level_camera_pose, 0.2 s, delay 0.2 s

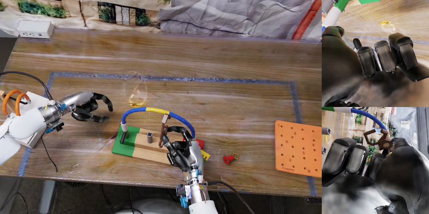R 15 845 415, -75 -44 50, -34 -39 -86, 14, tips 2 -150 240, 0 -176 242, 9 -146 145, 33 -145 138, 48 -147 128. L -180 951 543, 77 61 -20, 21 6 98, 26, tips -36 151 231, -36 185 231, -13 155 133, 7 158 128, 24 168 121. Camera 1105, 0 86 52, 100 0 0
R504711354425456550466461414014t500500500i500500500m500500500r500500500l500500500 L455738386577561480521506598026t500500500i500500500m500500500r500500500l500500500

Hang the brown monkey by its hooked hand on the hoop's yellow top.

R498709357427456552467456417000i500499500 L455738386577561480521506598029t500501500i500499500
